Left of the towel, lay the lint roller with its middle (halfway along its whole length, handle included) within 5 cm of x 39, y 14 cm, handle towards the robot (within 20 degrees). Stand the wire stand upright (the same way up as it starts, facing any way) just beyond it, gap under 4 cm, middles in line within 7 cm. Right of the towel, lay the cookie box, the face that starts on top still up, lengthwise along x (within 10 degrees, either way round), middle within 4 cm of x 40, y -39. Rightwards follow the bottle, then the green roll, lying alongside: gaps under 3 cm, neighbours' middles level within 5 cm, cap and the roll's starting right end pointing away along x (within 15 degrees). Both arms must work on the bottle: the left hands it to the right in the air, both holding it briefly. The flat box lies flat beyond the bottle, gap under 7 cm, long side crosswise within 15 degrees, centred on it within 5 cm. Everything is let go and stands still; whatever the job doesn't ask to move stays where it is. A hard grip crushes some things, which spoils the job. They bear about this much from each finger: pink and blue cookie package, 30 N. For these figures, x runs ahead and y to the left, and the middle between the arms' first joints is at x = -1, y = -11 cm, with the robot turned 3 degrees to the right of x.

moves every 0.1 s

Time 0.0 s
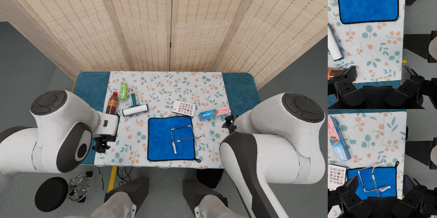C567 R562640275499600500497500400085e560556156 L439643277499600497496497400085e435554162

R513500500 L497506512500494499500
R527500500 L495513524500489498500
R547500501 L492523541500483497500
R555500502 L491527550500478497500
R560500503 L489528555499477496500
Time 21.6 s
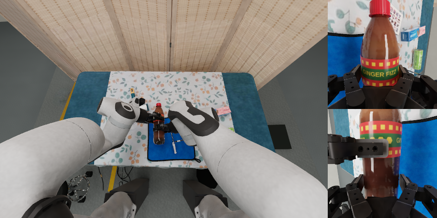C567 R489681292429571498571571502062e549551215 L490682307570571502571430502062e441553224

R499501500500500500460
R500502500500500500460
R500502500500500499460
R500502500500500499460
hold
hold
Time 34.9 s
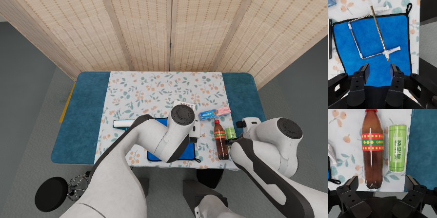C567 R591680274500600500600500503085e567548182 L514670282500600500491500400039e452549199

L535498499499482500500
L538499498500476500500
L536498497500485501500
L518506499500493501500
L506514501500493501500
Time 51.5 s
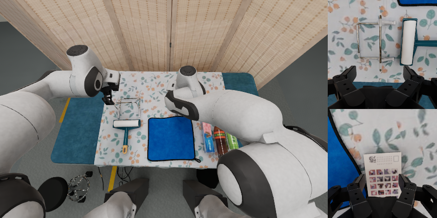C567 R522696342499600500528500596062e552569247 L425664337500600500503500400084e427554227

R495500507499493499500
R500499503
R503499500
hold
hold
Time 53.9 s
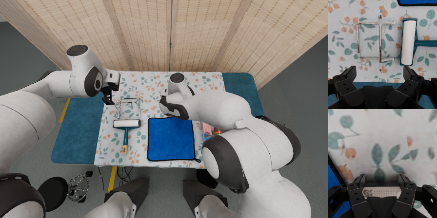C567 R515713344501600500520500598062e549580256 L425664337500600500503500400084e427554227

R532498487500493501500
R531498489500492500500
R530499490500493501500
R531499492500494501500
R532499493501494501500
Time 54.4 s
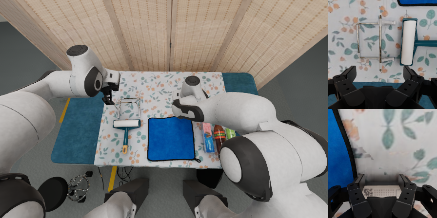C567 R533712339500600499507501600062e558574253 L425664337500600500503500400084e427554227

R532500493501495500500
R531500494500497500500
R532501497500498501500
R533502499500498501500
R533502499
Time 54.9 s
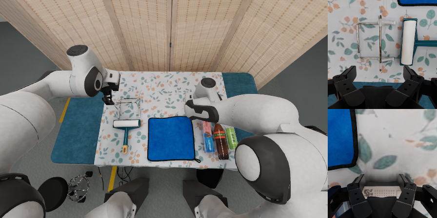C567 R551713336500600499503501600062e565572251 L425664337500600500503500400084e427554227

R531501499
R526500500
R522500500501501500500
R507488501
R497476500
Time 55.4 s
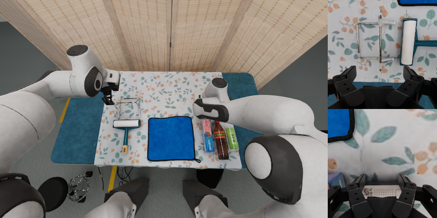C567 R561710337501600500503500600062e569571249 L425664337500600500503500400084e427554227

R499457499
R509449498
R521446498
R522447498
R518451499
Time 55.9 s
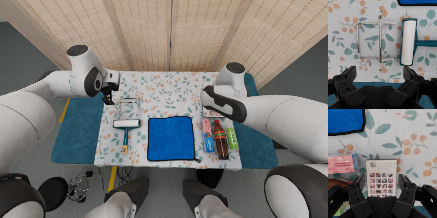C567 R569683336501600501504499600062e569560235 L425664337500600500503500400084e427554227

R516454499
R511468499
R508479500
R502493501
hold
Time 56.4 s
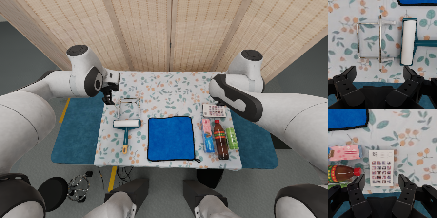C567 R574670336501600500504500600062e568556228 L425664337500600500503500400084e427554227

hold
hold
hold
hold
hold
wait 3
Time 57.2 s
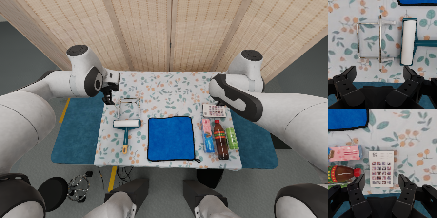C567 R574670336500600500503500600062e568556228 L425664337500600500503500400084e427554227

R500500500500500500524
R500501500500500500524
R500501500500500500521
R500500500500500500512
hold
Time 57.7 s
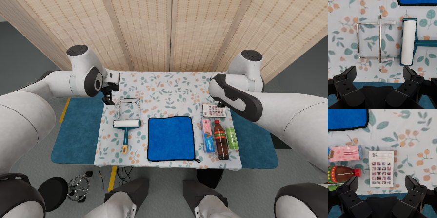C567 R574670336500600500503500600085e568556228 L425664337500600500503500400084e427554227

hold
hold
hold
hold
hold
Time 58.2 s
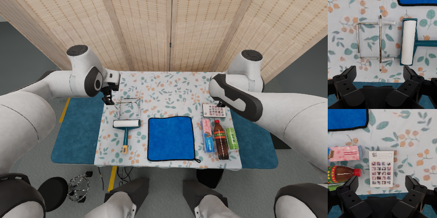C567 R574670336500600500503500600085e568556228 L425664337500600500503500400084e427554227

hold
hold
hold
hold
hold
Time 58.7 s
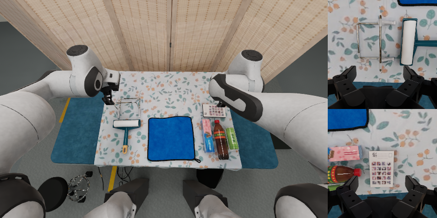C567 R574670336500600500503500600085e568556228 L425664337500600500503500400084e427554227

hold
hold
hold
hold
hold
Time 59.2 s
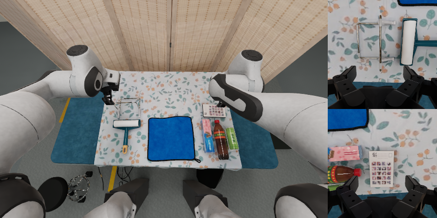C567 R574670336500600500503500600085e568556228 L425664337500600500503500400084e427554227

done
